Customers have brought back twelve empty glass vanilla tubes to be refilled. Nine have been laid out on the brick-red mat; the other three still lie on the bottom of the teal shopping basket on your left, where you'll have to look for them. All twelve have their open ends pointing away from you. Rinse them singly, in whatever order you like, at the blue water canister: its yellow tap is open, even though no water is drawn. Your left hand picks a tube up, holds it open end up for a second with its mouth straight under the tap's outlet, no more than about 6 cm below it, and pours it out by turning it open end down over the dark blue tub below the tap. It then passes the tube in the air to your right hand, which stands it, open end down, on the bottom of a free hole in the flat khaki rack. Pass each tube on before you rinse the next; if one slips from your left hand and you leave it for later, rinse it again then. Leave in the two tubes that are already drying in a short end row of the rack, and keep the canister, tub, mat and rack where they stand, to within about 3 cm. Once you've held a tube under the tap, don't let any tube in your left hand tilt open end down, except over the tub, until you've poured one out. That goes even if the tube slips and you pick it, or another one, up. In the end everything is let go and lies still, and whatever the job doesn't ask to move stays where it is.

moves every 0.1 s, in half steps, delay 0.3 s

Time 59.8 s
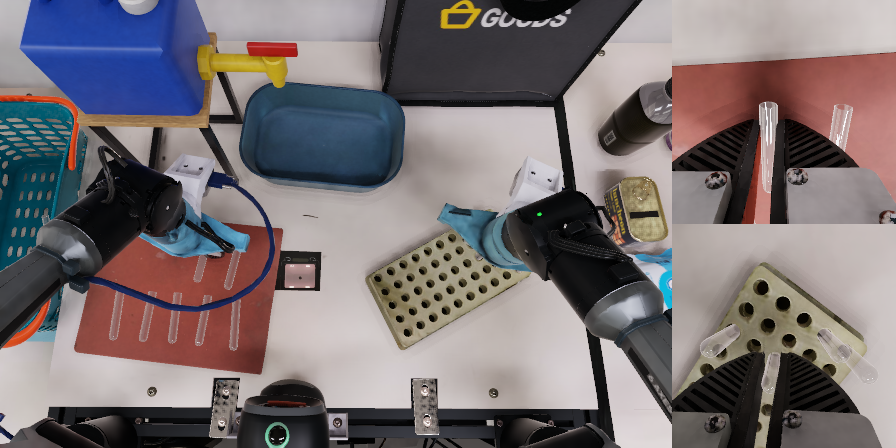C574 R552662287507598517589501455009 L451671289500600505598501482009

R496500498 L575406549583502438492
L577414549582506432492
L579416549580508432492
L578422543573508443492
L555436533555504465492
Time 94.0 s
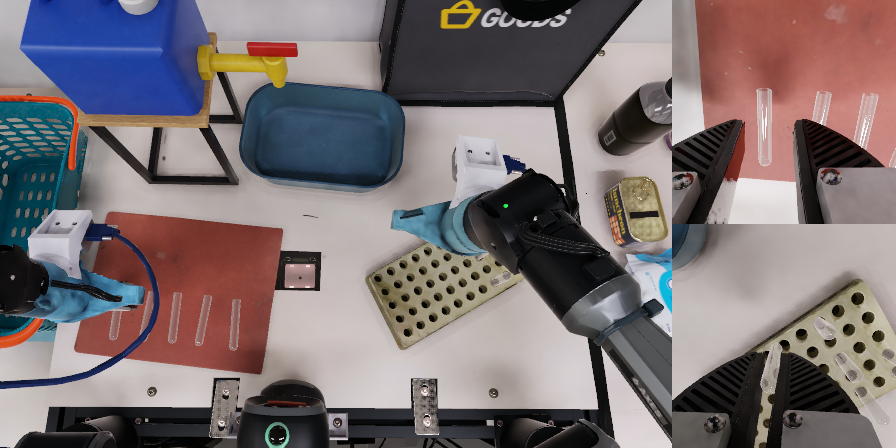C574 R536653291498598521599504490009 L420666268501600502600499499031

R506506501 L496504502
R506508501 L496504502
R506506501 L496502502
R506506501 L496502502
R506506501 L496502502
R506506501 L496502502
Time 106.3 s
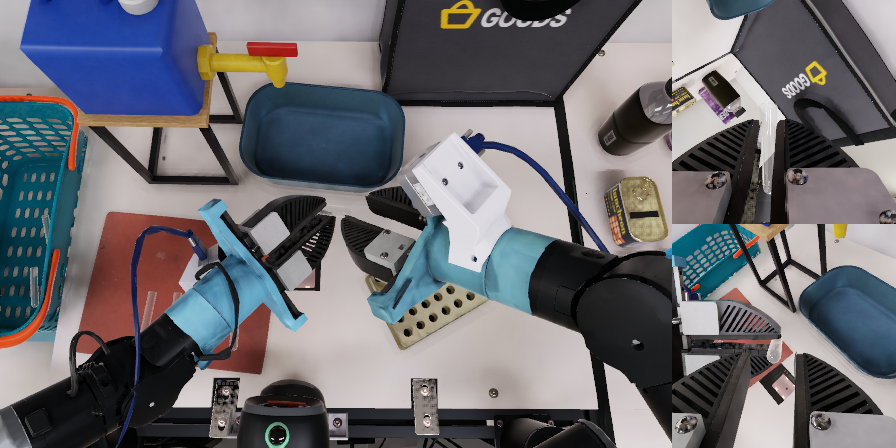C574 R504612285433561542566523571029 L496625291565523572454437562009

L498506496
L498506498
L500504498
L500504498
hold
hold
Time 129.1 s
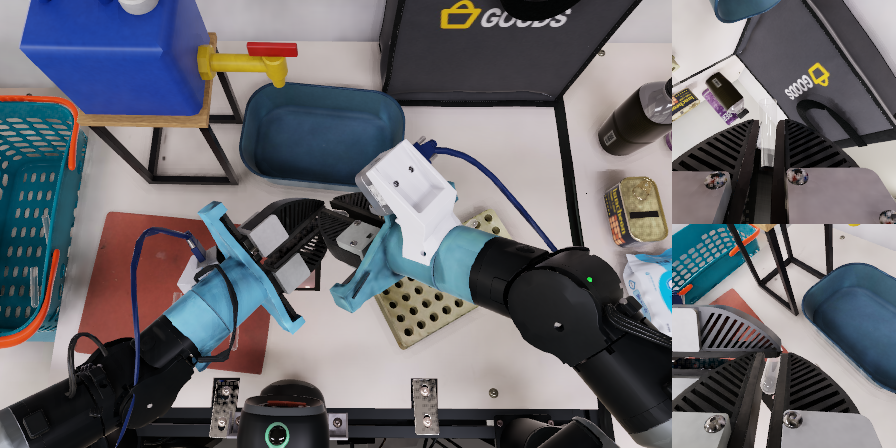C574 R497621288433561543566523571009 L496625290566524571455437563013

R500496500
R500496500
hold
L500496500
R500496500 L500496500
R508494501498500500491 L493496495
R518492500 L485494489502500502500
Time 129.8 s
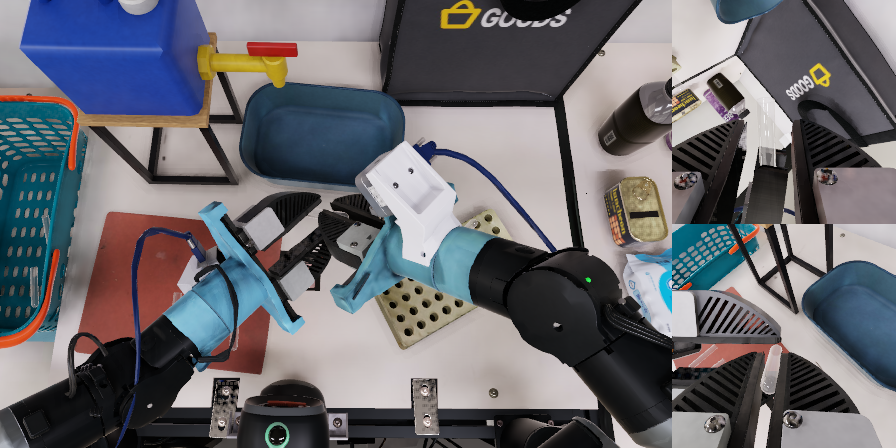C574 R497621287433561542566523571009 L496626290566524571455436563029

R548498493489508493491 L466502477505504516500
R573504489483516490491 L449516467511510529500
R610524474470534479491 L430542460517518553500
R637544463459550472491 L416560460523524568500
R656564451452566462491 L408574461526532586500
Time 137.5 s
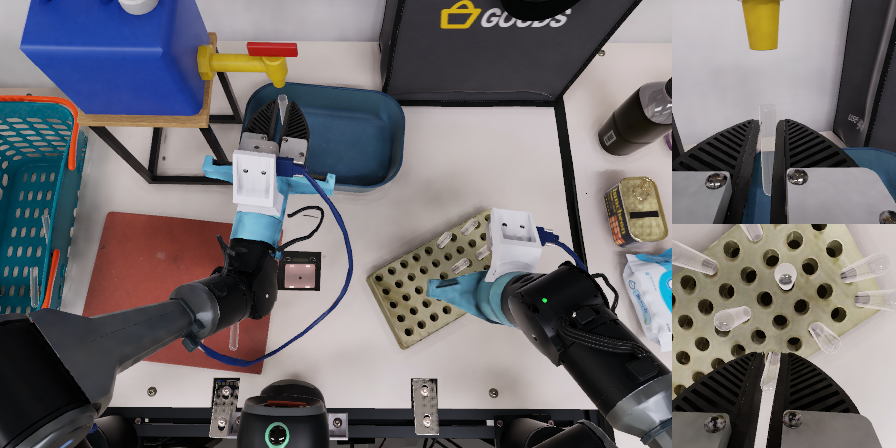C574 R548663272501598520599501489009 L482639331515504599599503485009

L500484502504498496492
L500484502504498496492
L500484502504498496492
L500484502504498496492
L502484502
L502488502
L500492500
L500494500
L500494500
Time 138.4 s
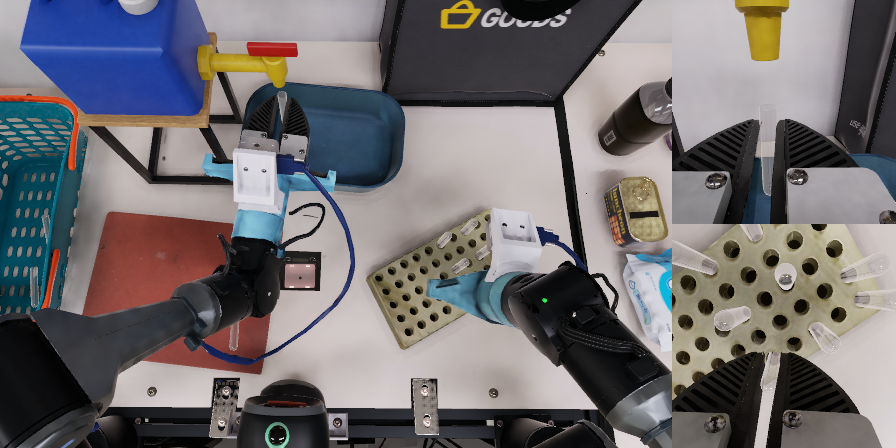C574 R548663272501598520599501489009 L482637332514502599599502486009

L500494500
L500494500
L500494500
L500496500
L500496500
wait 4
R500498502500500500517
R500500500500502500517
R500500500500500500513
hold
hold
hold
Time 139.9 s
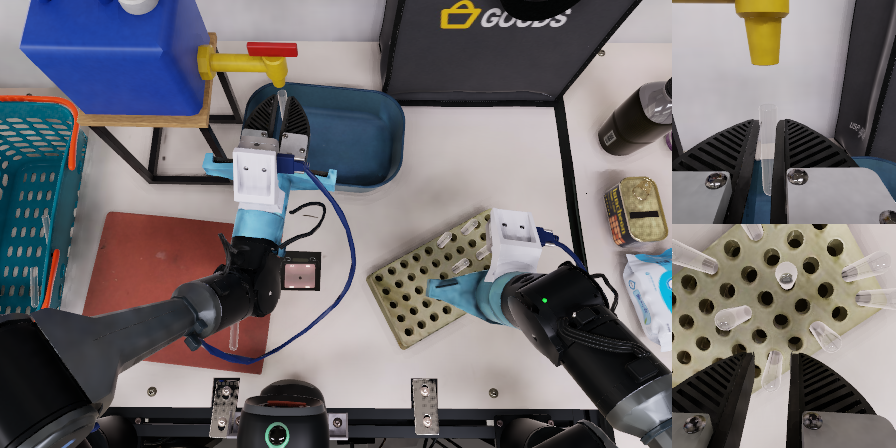C574 R548663272501598520599501488024 L482637332514502599599501486009

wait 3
R502490502
R502482502
R500462500504498500500 L506500499499500494492
R496444502506496499500 L514502497497502486492
R488424503512488501505 L534504495490504461492
R484412505518478502505 L552510493482506437492
R477406508528466501500 L568514492471508406492
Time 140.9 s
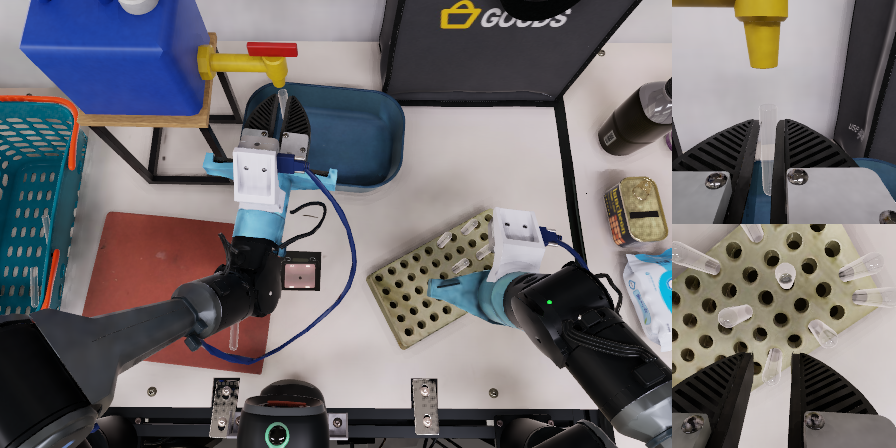C574 R547659272501598521599502489024 L483636332515501599599499485009

R471404511536458501500 L575522489461508385492
R465406513540456500500 L567524490454506374492
R465406515540454500500 L558520493451502368492
R463412516534458503500 L540516496451498368492
R461416516531462505500 L530508497451494366492
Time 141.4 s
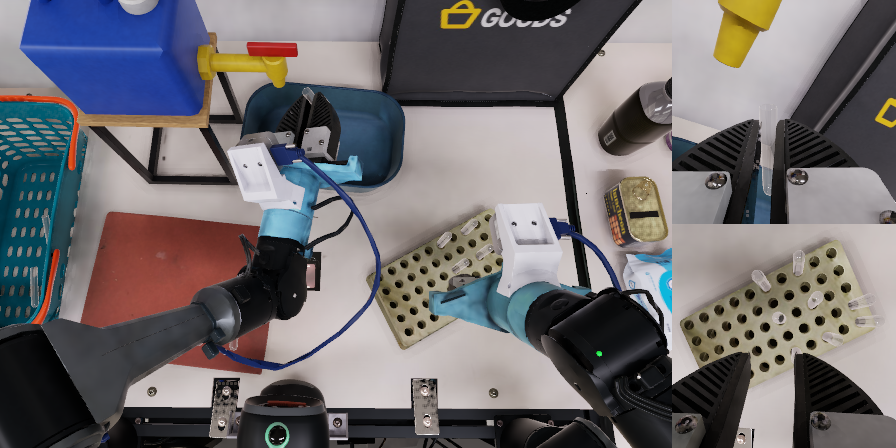C574 R542642273491592538599505511029 L495634330519505598577437488009

R457428516521468508500 L516502500451488368492
R451436517515474513500 L506496501451486368492
R447444517510476517500 L500494502451482368492
R447450517508478519500 L496494504449480368492
R447454517508478519500 L493494507452478370492
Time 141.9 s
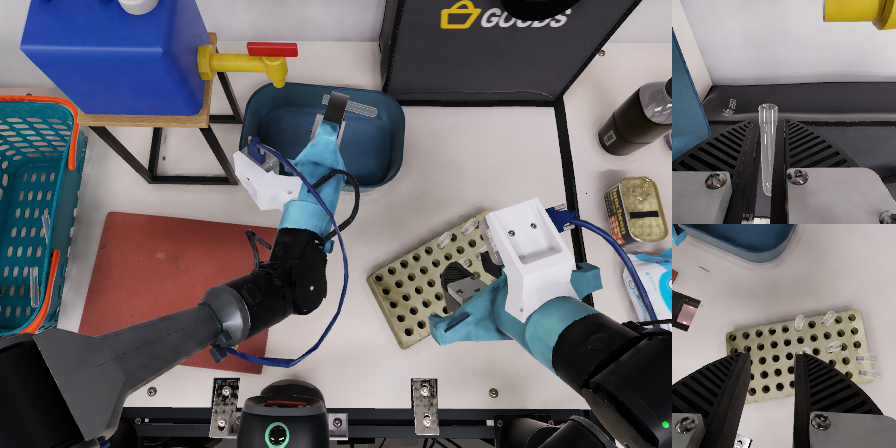C574 R534627275477584549593504536029 L501633330522516596494402517009

R447456517508478519500 L491494509452476372492
R448454519508478519500 L493496507457480390492
R448454519510476519500 L496498504463484407492
R448452519512476519500 L500502502476490440492
R448454519512476519500 L502506500485494465492
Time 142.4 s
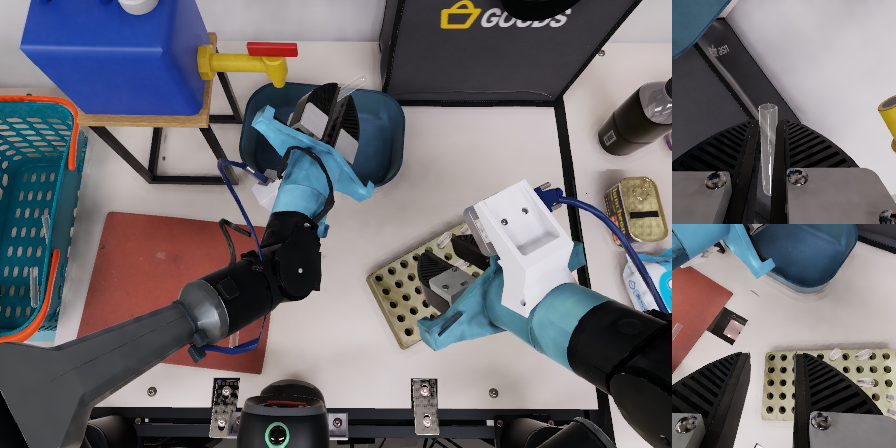C574 R525619277460578547586514550029 L500630330523525594418453532009

R448452519514478521500 L498506482493506491492
R450452521514478521500 L496504462499518506492
R452458521514480519500 L491502423506536524492
R454464520514482517500 L488504393514548537492
R458478522513488513500 L489502366520560544492
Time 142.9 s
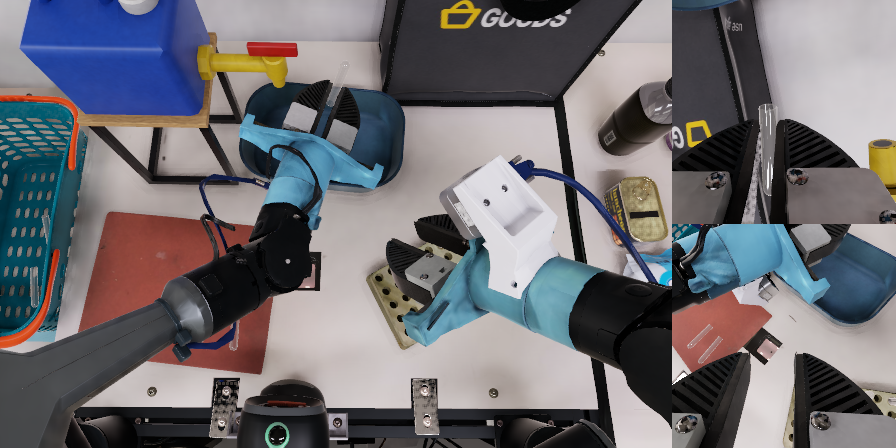C574 R514613279443570542574522564029 L498628329526527593408478532009

R462490524511492509500 L496500352525566548492
R468502523507496505500 L505502357526564544492
R471514517 L508506369526558540492
R479516512 L507510405521542530492
R485514509 L506514431516530523492
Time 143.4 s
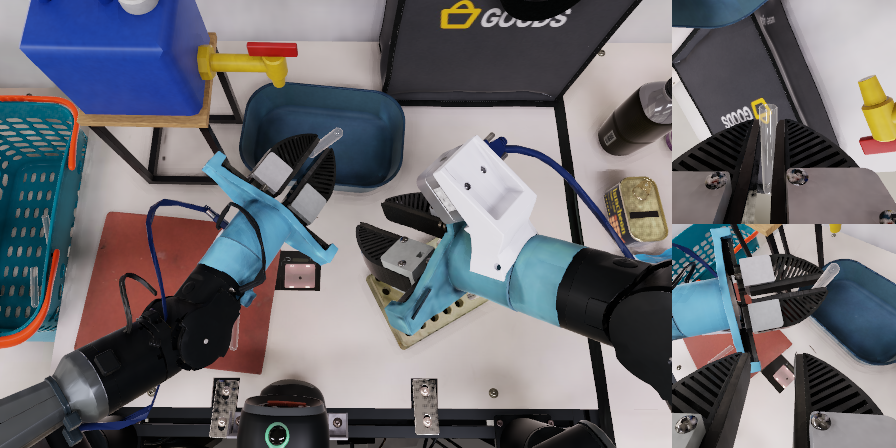C574 R507610283434562542567523571029 L495624304552523582433451556009

R491506509 L504516461507518515492
R495502507 L502518478503510512492
R496500504 L501520488499506508492
R496498504 L501520492499504508492
R496498504 L501522494499504508492
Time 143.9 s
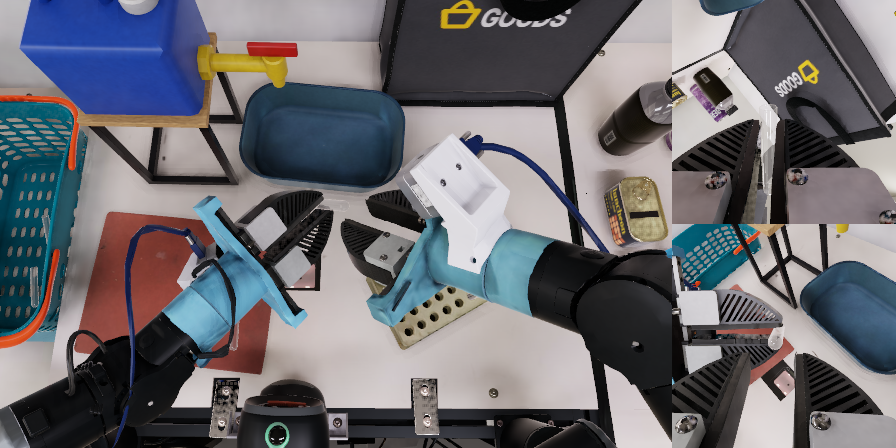C574 R504612284434562541566524571029 L495623291565521573451438561009

R496498504 L501520494497504508492
R496498504 L499520494497504506492
R496498504 L499520494497502506492
R496498504 L500518496499502506492
R496498504 L498518496499502506492
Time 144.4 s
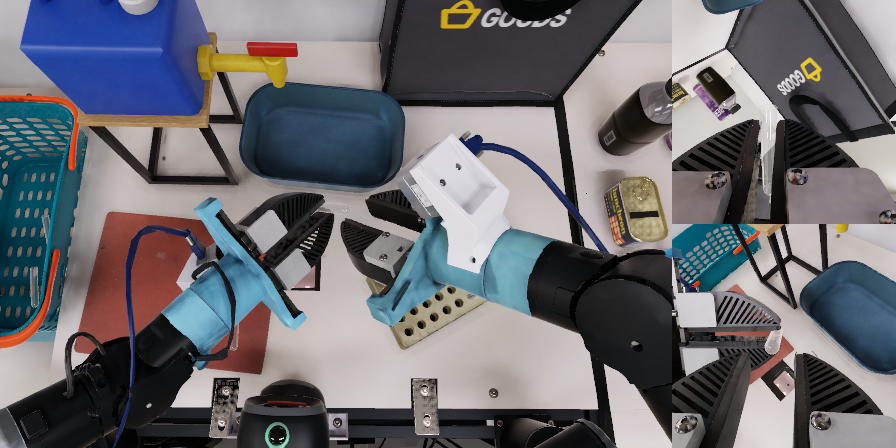C574 R504613284434563541566524571029 L496623291566521572453437562009

R496498504 L498518496499502506492
L498518496497502506492
L498518496497502506492
L498518496499502506492
L500518498
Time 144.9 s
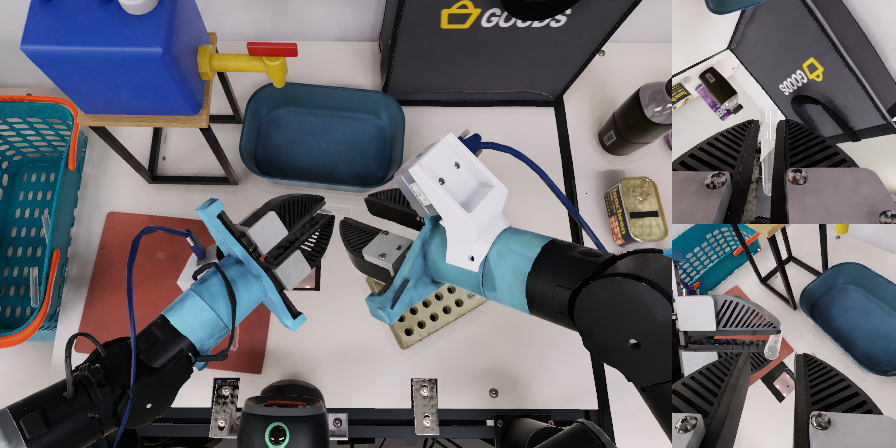C574 R504613284433562541566523571029 L496623291566521572453437562009

L500518498
L498518498
L498518498
R496500502 L498516498
R492504505 L498518498
R483512510 L498518498
R477518512 L498518498
R477526514 L498518498
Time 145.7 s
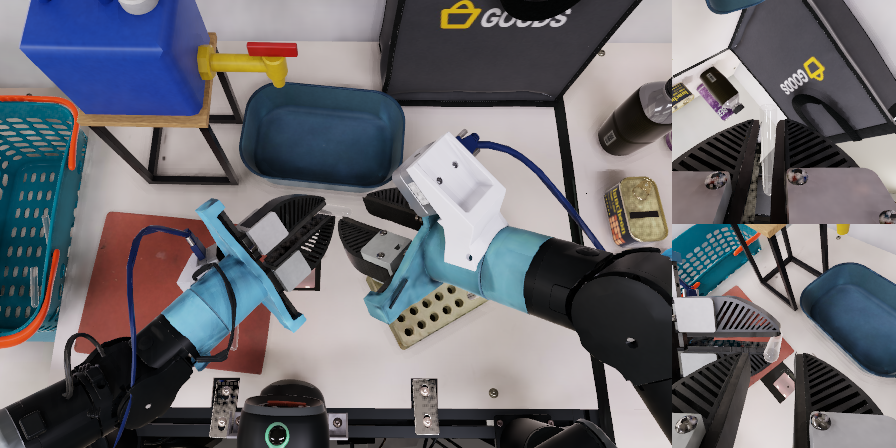C574 R503613285433562541566523571029 L496623290566522572453437562009

R479532514 L498518498
R485530509 L500516498
R488522505 L500512498
R496514502 L500510498
R500508500 L500510500
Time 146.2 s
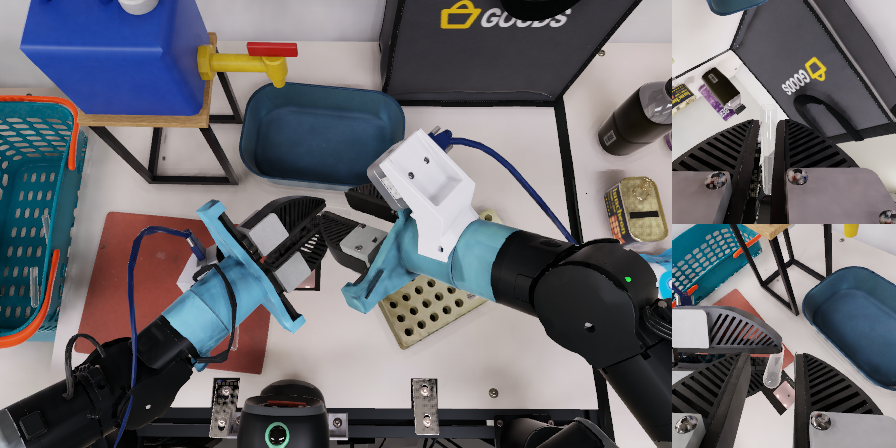C574 R499617287433562541566523572029 L496624290566522572454436562009

R502506500500502500471 L500510500
R502506498500502500471 L500510500
R502506498500502500484 L500510500
R502506498498500500491 L500508500
R504504498498500500491 L502506500
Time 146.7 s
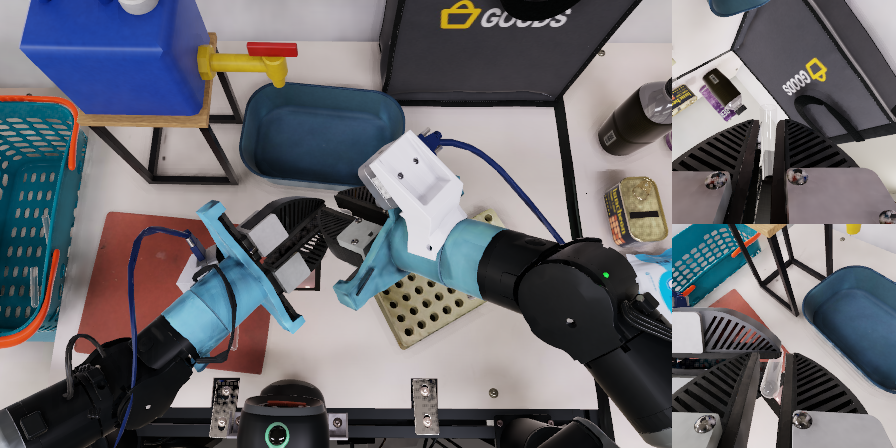C574 R498618288433561542566523572009 L496624290566522572455436562009

R504504498498500500491 L502506500
R502504498 L502506498
R502504496 L502506500
R502502496 L502506500
R502504496 L500506500
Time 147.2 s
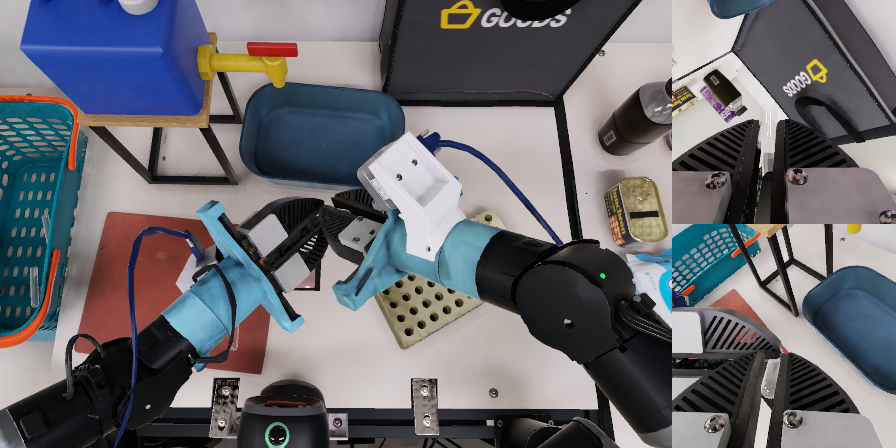C574 R498618288433561542566523572009 L496624290566523572455436562009

R502504496 L500506500
R504504496 L500506500
R504504498 L502506500
R502504496 L502506498
R502502496 L502506500
R502504496 L502506500
R504504496 L500506500
R502504496 L502506500
R502504496 L502506500
R502504496 L502506500498500500523
R504504496 L502506500498500500523
R504504496 L500506500498500500517
R504504498 L500506500
R504504498 L500506500
R504504496 L502508500
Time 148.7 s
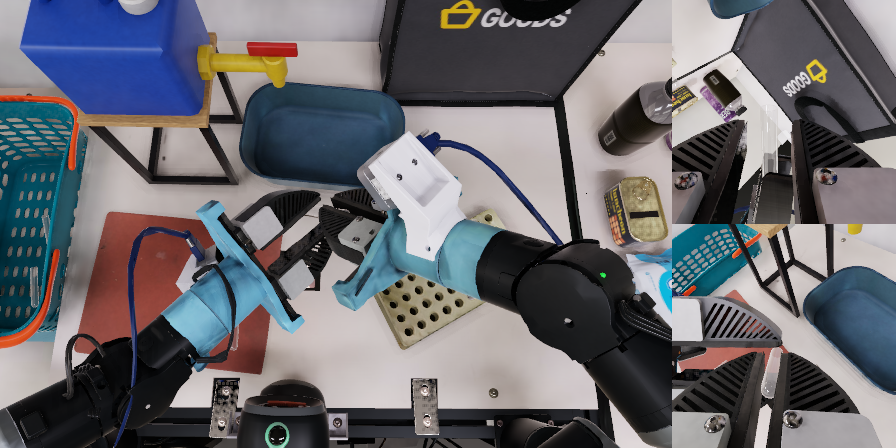C574 R497618288433561542566523572009 L496624290566523572454437562030

R504504496 L502506500
R504504496 L502506500
R504504496 L500506500
R512502499498502498491 L493506495498500504500
R520498500 L487506487
R540506502487510493491 L469514475504506518500
R555510503479516488491 L457522466507510529500
R570528501464532479491 L444542459515520553500
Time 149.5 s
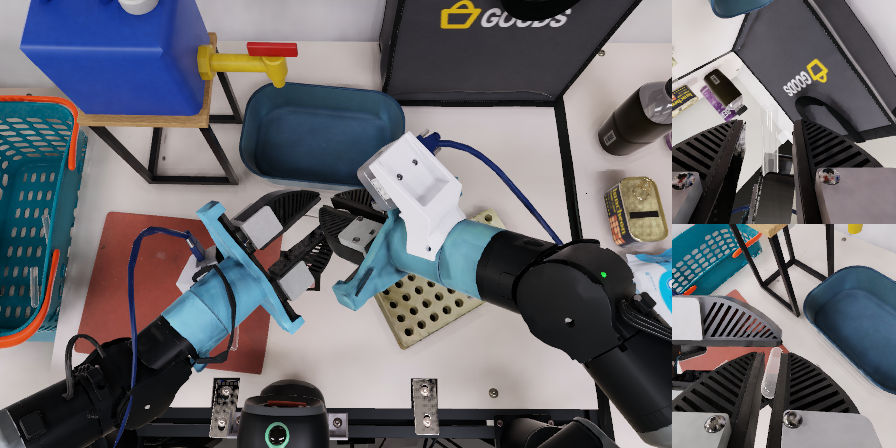C574 R498618288433562542566524571009 L495624290566523571455436562030

R580544500455546470491 L434558460521528570500
R587566502450562461491 L428574461522536586500
R591578501451572452491 L426582461523544596500
R584590500457576452491 L426586461522552602500
R582598498463576453491 L424584461518558603500
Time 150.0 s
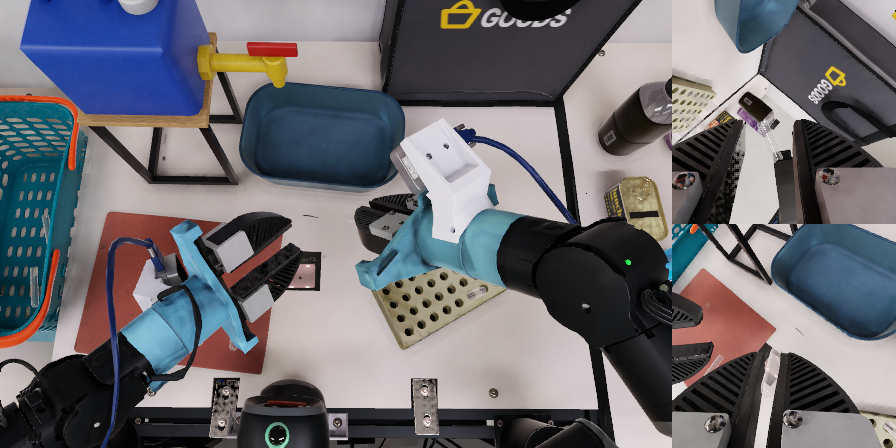C574 R511625288453580538583527548009 L483631282565538565488420559030

R568598498471564465491 L426576461510568602500
R556598497473554474491 L426572463502572602500
R538584496481534486491 L424574461488582604500
R528570497487522491491 L420578463476586605500
R516544502496510496491 L422578463463584596500
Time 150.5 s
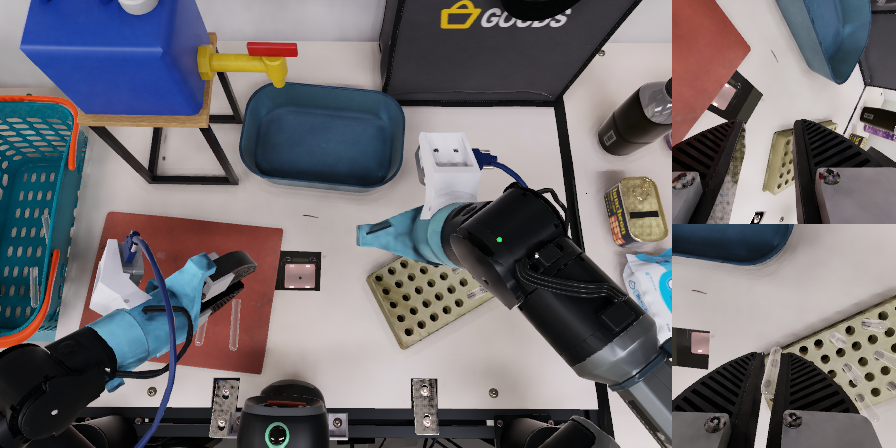C574 R525644288493596526600508499009 L468647275549573547563433539030

R511526507500506498491 L429574467458580584500
R509514505 L445562473464562562500
R509508505 L460550480470544543500
R510506503 L479534486482526524500
R510504503 L489522493491512511500
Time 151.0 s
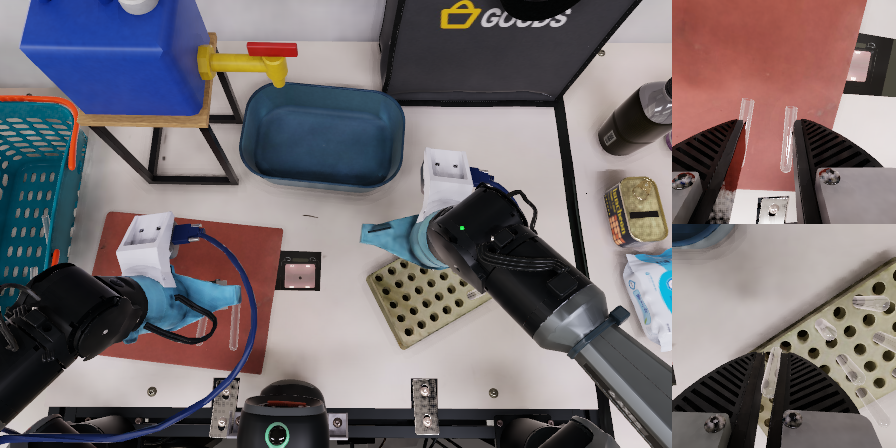C574 R527653287498598521599504491009 L453662269509599510600491499030

R508504503 L496512496494506505500
R508504503 L500508496496504502500
R508504501 L500506496
R508504501 L500506496
R508504503 L500506496
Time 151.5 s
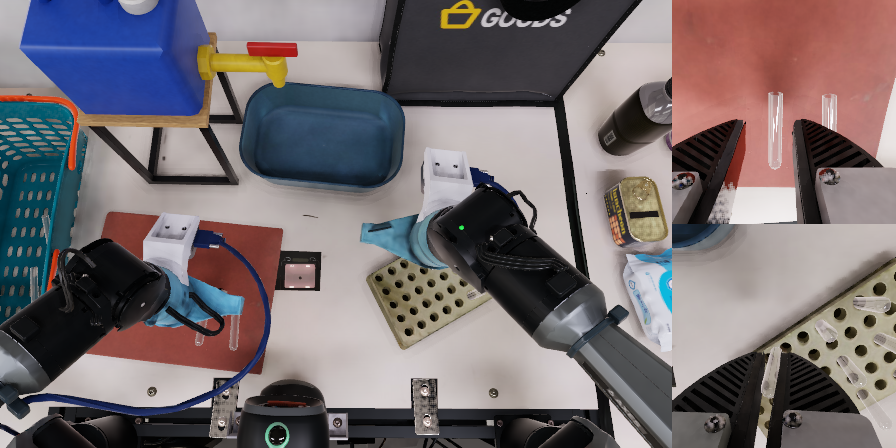C574 R527653287498598521599504491009 L450666267501600503599500490030

R508504503 L500506496
R508504503 L500504496
R508504503 L500506496
R508504503 L500504496
R508504501 L500504496
R506502499 L500504496
L500504496
L500504496
L500504496
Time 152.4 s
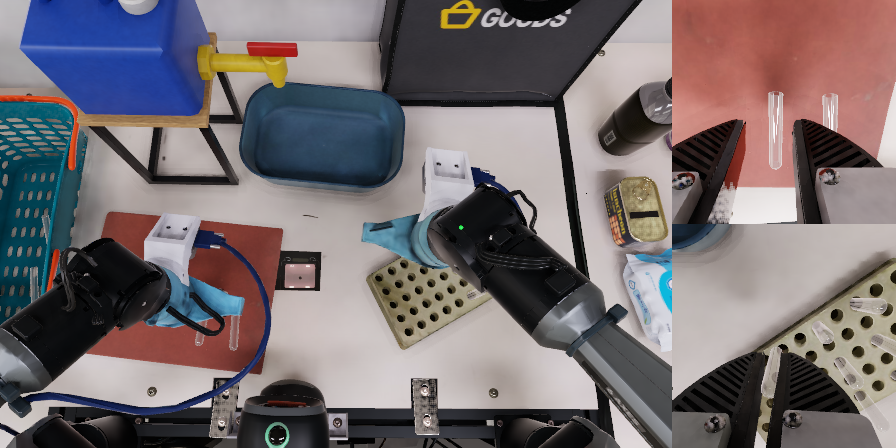C574 R528654287499598521599503490009 L450666267500600503599500489030

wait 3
R502504502 L502506498
R504508502498502498491 L502512498
R504512502496502498491 L504522498
R502516500496502496491 L506530499
R502516500494500497491 L506534501
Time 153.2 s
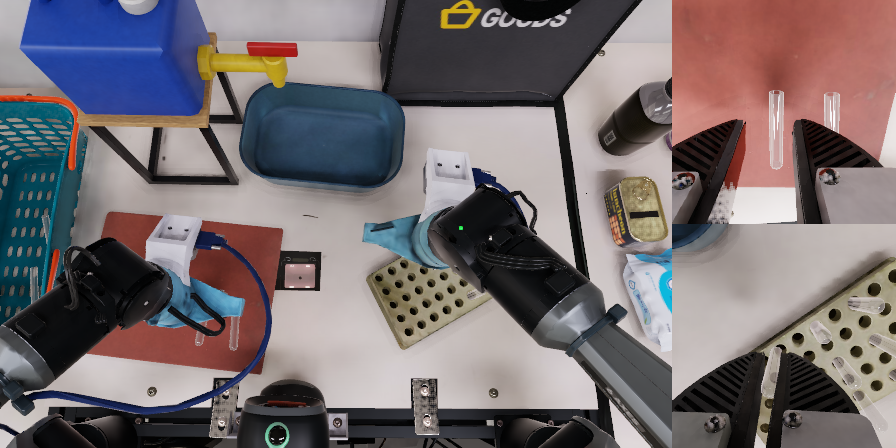C574 R528654287499598521599503489009 L450667267500600501599501488030

R500518498494500497491 L506532503
R498520502 L504524502
R496522504 L504516502
R496524502 L504510502502500500470
R498528500 L502508502500500500470
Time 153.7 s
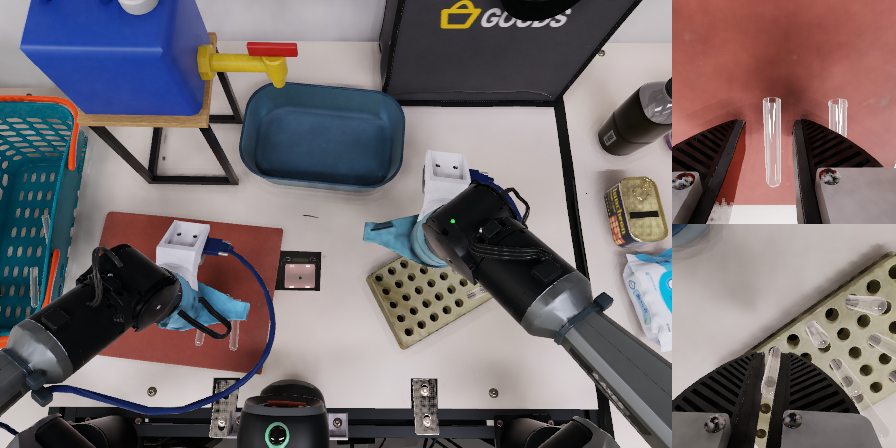C574 R529658287502599517599500488009 L451674266499600501599501487030

R500520500 L498508502500498500483
R498512500 L494508501498498502492
R498504500 L494508501498496502491
L494508501498496502491
L494500501
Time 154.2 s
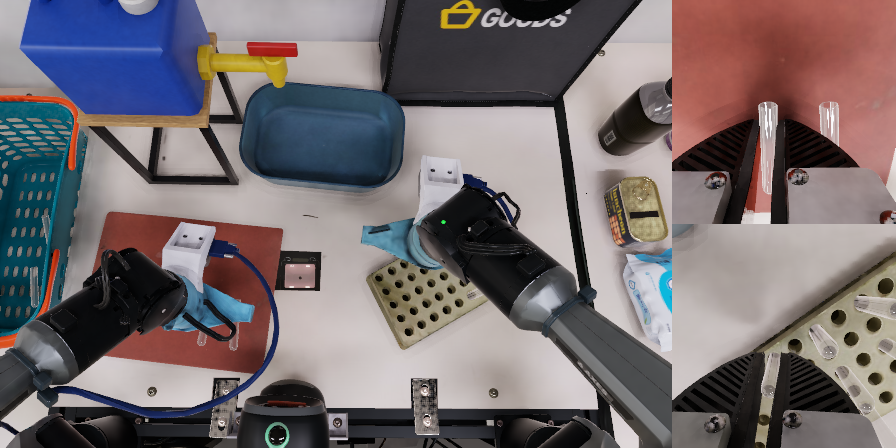C574 R529662287502599517599500489009 L452674267501600502599500486009

L494490503
L502468516512500503492
L511444529526502502492
L529418553549498489492
L545402572566496476492
L559400589570492451492
L568404600570494431491
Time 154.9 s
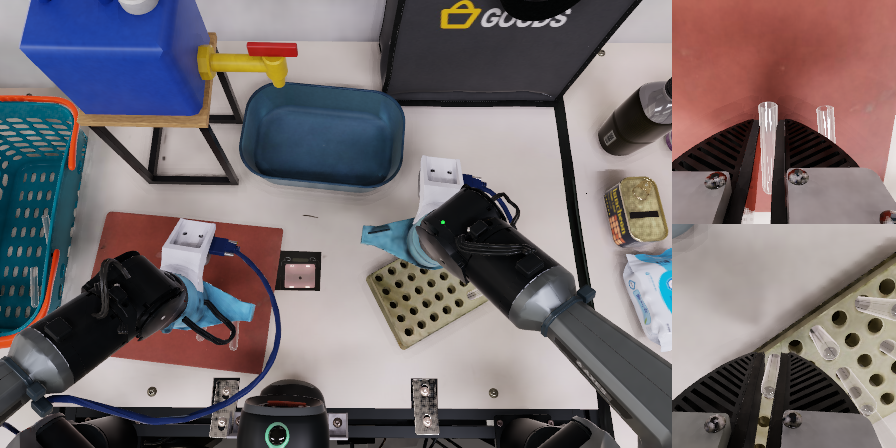C574 R529662287502599517599500489009 L453669270500599513599502484009

L572416600569502425492
L572420598571506427491
L571420596577508442492
L568414598584506456492
L558418607586496480492
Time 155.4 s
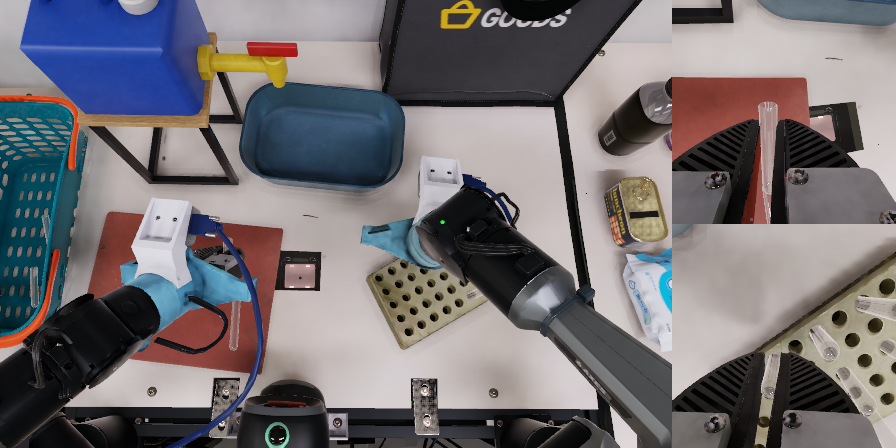C574 R529662287502599517599500489009 L466654288535576555594472479009

L543424616584484498492
L526436626578470513492
L523440632572462517492
L516442627564456520492
L509448618558454519492
